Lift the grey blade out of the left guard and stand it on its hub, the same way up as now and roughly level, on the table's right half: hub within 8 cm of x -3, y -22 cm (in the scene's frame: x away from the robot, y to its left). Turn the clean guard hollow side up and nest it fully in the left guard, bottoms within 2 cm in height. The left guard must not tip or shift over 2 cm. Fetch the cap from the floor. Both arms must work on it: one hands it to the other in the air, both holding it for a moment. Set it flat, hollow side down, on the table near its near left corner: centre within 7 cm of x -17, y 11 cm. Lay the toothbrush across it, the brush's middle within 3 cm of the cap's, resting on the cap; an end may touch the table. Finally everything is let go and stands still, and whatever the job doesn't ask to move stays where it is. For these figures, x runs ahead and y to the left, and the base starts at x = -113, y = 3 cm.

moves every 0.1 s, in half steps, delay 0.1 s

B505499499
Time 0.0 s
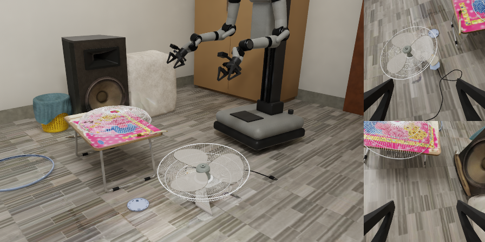C520 R481597798432568474447477582089e585540848 L555594673445567450451522584089e648540744

R500502504 B510499499
R500502504 B515499499
R500502504 B518498499
B519498500
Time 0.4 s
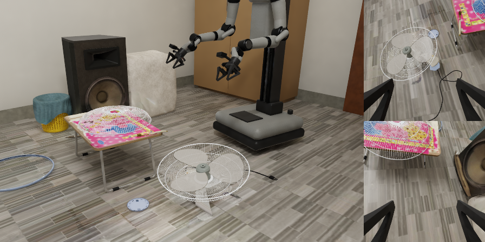C520 R479597797432568474447477582089e583540847 L553594672445567450451522584089e646540743

B519498500
B519498499
B519498500
B519498500
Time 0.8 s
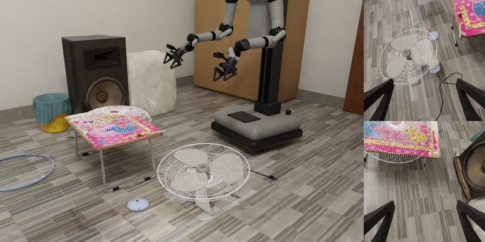C520 R475597795432568474447477582089e579540845 L549594670445567450451522584089e642540741

B519498499
B519498499
B519498500
B519497500
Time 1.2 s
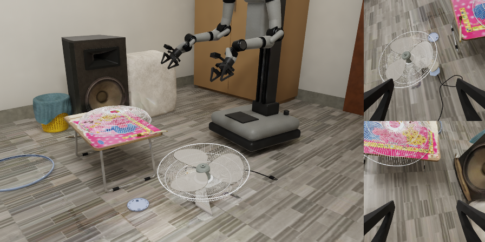C520 R470597792432568474447477582089e574540842 L544594667445567450451522584089e637540738

B519497500
B519497500
B519498499
B519498499
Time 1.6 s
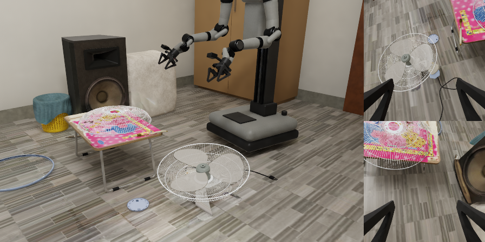C520 R466597790432568474447477582089e570540841 L540594665445567450451522584089e633540736

B519498500
B519498500
B519498499
B519498499
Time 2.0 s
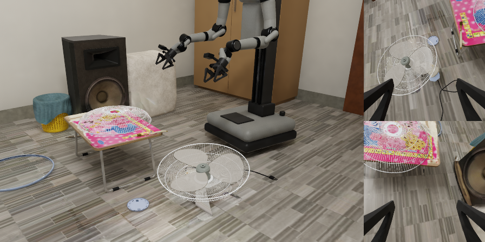C520 R462597788432568474447477582089e566540838 L535594663445567450451522584089e628540734

B519498500
B519497500
B519497499
B519497499
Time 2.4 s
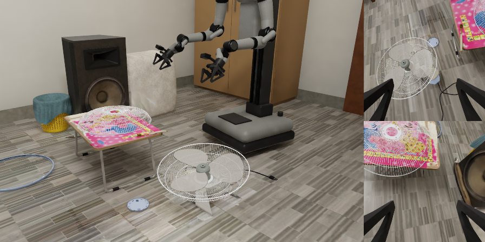C520 R457597786432568475447477582089e562540836 L531594661445567450451522584089e624540732

B519498500
B519498500
B519498499
B519498499
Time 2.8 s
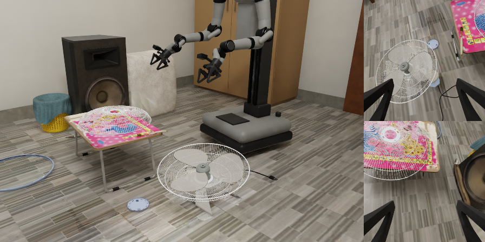C520 R453597784432568475447477582089e557540834 L526594659445567450451522584089e620540730

B519498500
B519498500
B519498500
B519497499
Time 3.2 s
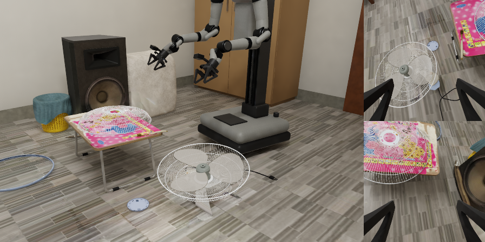C520 R448597782431568475447477582089e553540832 L522594656445567450451522584089e615540727

B519497499
B519497500
B519498500
B519498499
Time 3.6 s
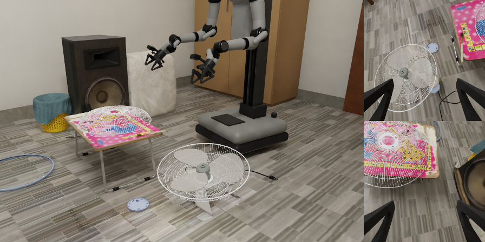C520 R444597780431568475447477582089e549540830 L517594654445567450451522584089e611540725

B519498499
B519498500
B519498500
B519498500
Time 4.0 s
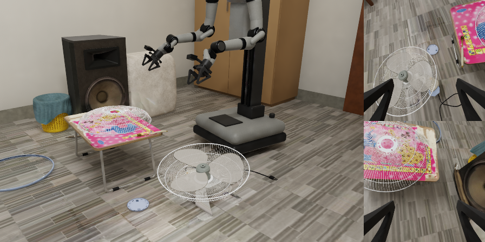C520 R440597778431568475447477582089e544540827 L513594652445567450451522584089e606540723

B519498500
B519497499
B519497499
B519497500
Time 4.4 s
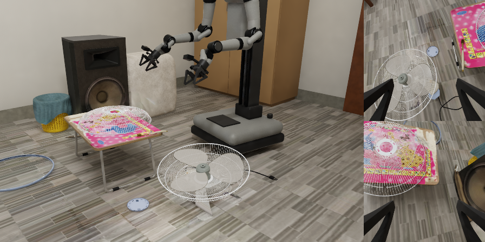C520 R435597775431568475447477582089e539540825 L508594650445567450451522584089e601540720

B519498500
B519498499
B519498499
B519498500
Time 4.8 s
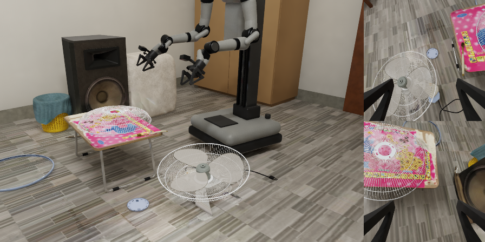C520 R431597774431568475447477582089e536540823 L504594648444567450451522584089e598540719

B519498500
B519498500
B519498500
B519497499
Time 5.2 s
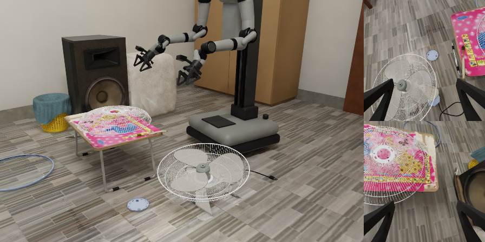C520 R427597771431568475447477582089e531540821 L500594646444567450451522585089e593540716

B519497499
B519497499
B519498500
B519498500
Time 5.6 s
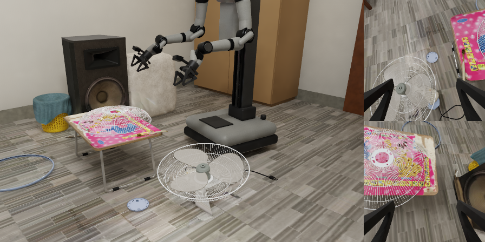C520 R422597769431568475448477582089e527540819 L495594644444567450452522585089e589540714

B519498499
B519498500
B519498500
B519498500
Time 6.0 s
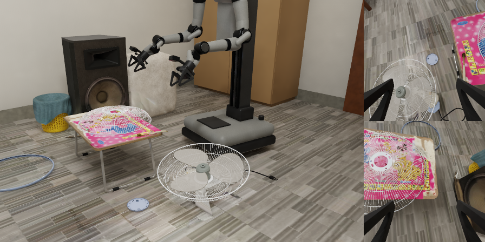C520 R417597767431568475448477582089e522540816 L490594641444567450452522585089e584540712

B519498499
B519497499
B519497500
B519497500
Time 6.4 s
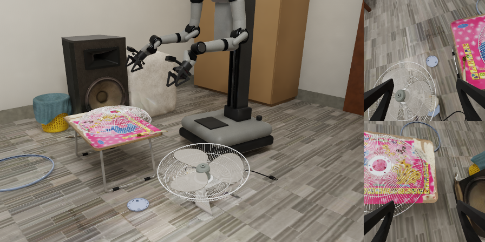C520 R413597765431568475448477582089e518540814 L486594639444567451452522585089e580540710

B519498499
B519498499
B519498500
B519498500
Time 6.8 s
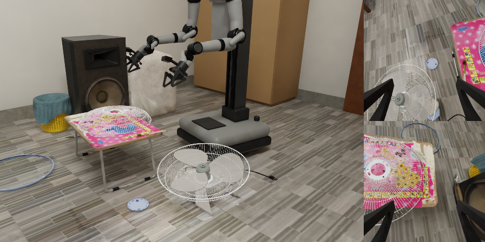C520 R409597763431568475448477582089e514540812 L482594637444567451452522585089e575540707

B519498500
B519498499
B519498499
B519498500
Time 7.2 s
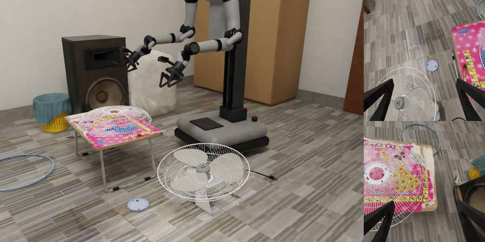C520 R404597761431568475448477582089e509540810 L477594635444567451452522585089e570540705

B519497500
B519497499
B519497499
B519498500
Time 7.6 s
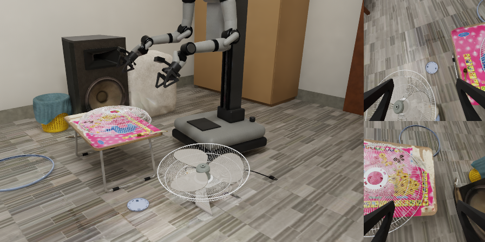C520 R400597759431568475448477582089e505540808 L472594633444567451452522585089e566540703

B519498500
B519498500
B519498500
B519498499
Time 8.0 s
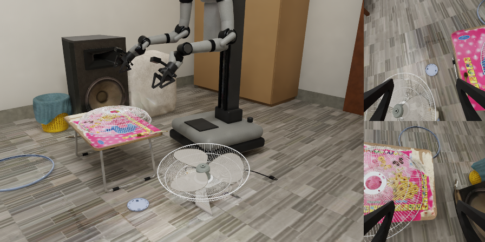C520 R396597757431568475448477582089e501540806 L468594631444567451452522585089e562540701

B519498499
B519498500
B519497500
B519497499
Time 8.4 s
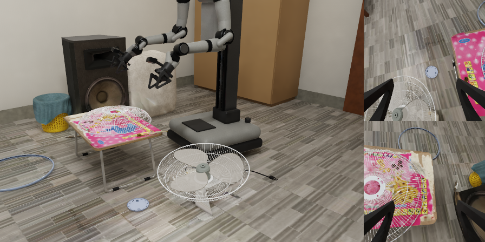C520 R391597754431568475448477582089e496540803 L463594628444567451452522585089e557540698

B519497499
B519498500
B519498500
B519498499
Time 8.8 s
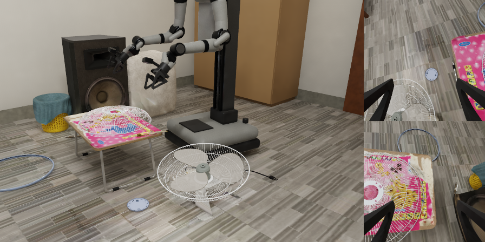C520 R387597753431568475448477582089e492540802 L459594627444567451452522585089e553540697

B519498499
B519498500
B519498500
B519498500
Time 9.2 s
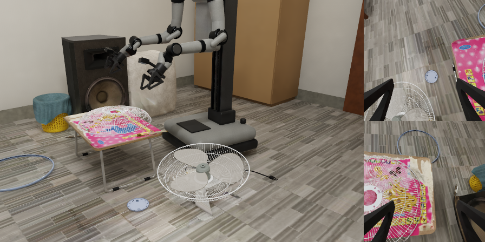C520 R383597751431568475448477582089e488540799 L455594624444567451452522585089e549540694

B519497500
B519497499
B519497499
B519498499
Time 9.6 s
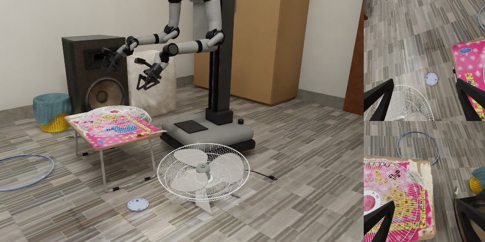C520 R378597749431568475448477582089e483540797 L450594622444567451452522585089e544540692

B519498500
B519498500
B520498500
B520498500
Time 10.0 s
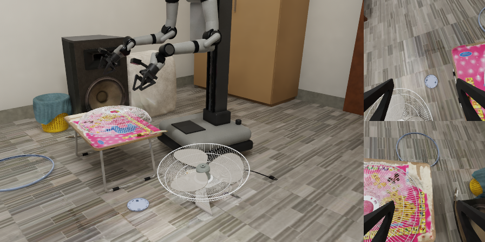C520 R373597746431568475448477582089e478540795 L445594620444567451452522585089e539540690

B519498499
B519498499
B519498499
B519497500
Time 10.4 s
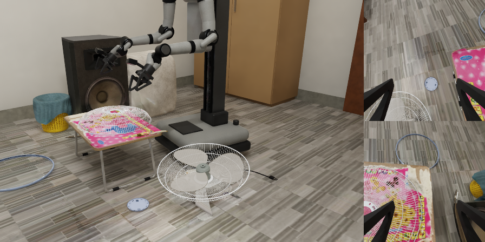C520 R369597744431568475448477583089e475540793 L441594618444567451452522585089e535540688

B519497500
B519497500
B519498500
B519498499
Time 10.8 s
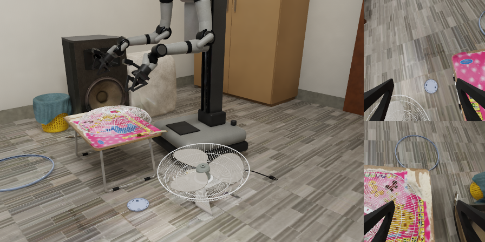C520 R365597742431568475448477583089e470540791 L437594616444567451452522585089e531540686

B519498500
B519498500
B519498499
B519498499
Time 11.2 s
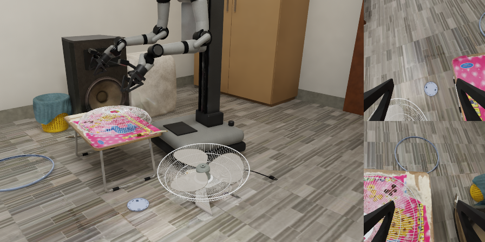C520 R361597740431568476448477583089e466540789 L432594614444567451452522585089e527540683

B519498500
B519498500
B519497500
B519497499
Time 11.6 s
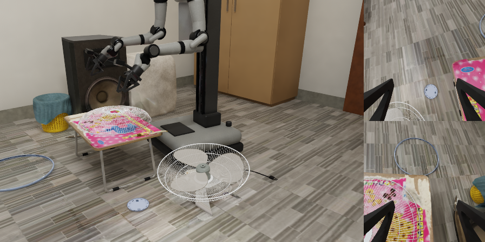C520 R356597738431568476448477583089e461540786 L428594612444567451452522585089e522540681

B519497499
B519498500
B519498500
B519498500
